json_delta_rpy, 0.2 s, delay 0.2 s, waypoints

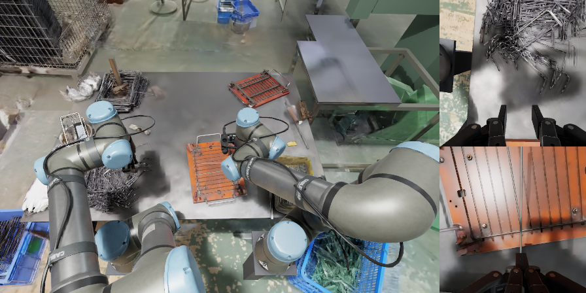R 360 -159 95, 3 0 -100, 100 1 3, 2. L 275 271 194, 1 0 -100, 99 16 1, 36. Camera -166 -45 980, 57 -2 -82, 0 -100 2

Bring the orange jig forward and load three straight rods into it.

{"right": {"position": {"x": 25.2, "y": 39.6, "z": -58.2}, "rotation": {"roll": -0.1, "pitch": -0.1, "yaw": 10.4}, "grip": 0.00}, "left": {"position": {"x": -0.4, "y": -0.8, "z": -0.9}, "rotation": {"roll": 0.0, "pitch": 0.2, "yaw": 0.0}, "grip": 0.41}}
